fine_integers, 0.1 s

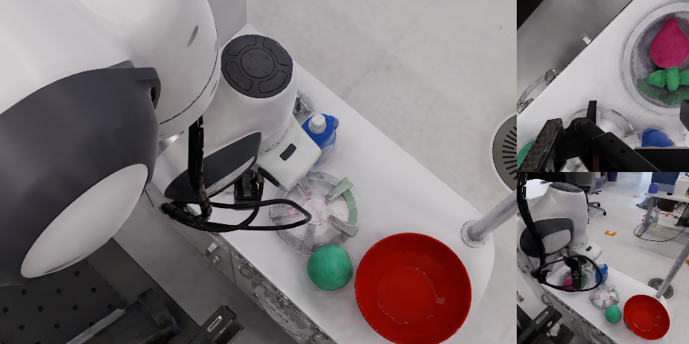R 531 50 118, -2 9 -100, 64 76 6, 77. Camera 322 -206 1036, 23 24 -94, 72 -69 0
53134,5007,11754,-10552,-29057,-1275,7701

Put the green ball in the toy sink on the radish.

53499,495,12238,-11369,-28939,-955,7678
